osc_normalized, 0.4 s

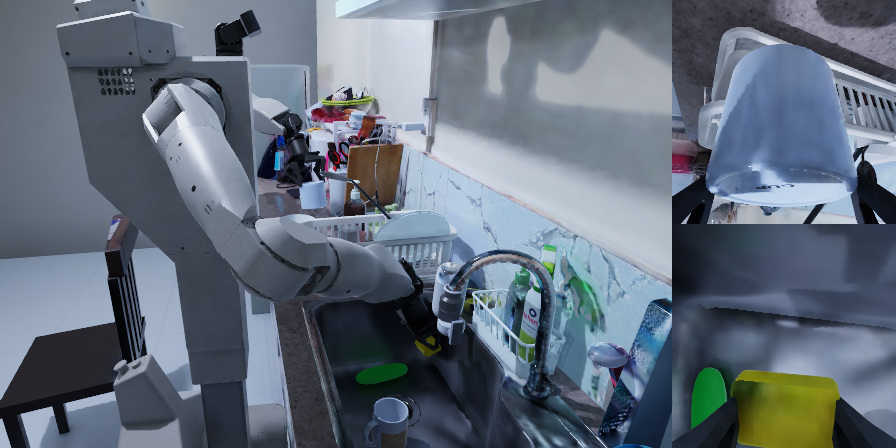R 540 -287 173, 43 6 -90, 16 -99 1, 52. L 305 212 457, 26 -58 -77, 91 42 0, 82. Camera 168 -1190 826, 14 93 -34, 99 -15 0

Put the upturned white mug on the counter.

[-0.040, -0.028, -0.359, -0.001, 0.033, 0.013, -0.09, -0.121, 0.101, -0.335, 0.155, 0.084, 0.148, 0.07]
